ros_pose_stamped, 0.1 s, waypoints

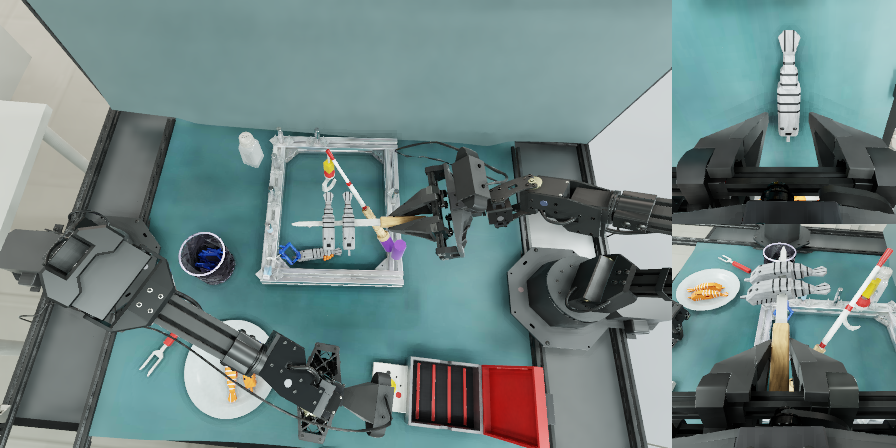R 66 -106 212, -12 91 -40, 99 13 1, 15. L -210 2 27, -1 0 -100, -100 10 1, 39. Camera -175 -21 802, 36 2 -93, 7 -100 1
right_pose: {position: {x: 0.0661, y: -0.1061, z: 0.2115}, orientation: {x: -0.550, y: -0.631, z: -0.364, w: 0.410}}
right_gripper: {position: 0.0150}
left_pose: {position: {x: -0.2104, y: 0.0019, z: 0.0272}, orientation: {x: 0.672, y: -0.741, z: -0.003, w: 0.001}}
left_gripper: {position: 0.0391}

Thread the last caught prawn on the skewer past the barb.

right_pose: {position: {x: 0.0664, y: -0.1058, z: 0.2121}, orientation: {x: -0.550, y: -0.628, z: -0.366, w: 0.412}}
right_gripper: {position: 0.0000}
left_pose: {position: {x: -0.2108, y: 0.0068, z: 0.0168}, orientation: {x: 0.675, y: -0.738, z: -0.003, w: -0.002}}
left_gripper: {position: 0.0401}
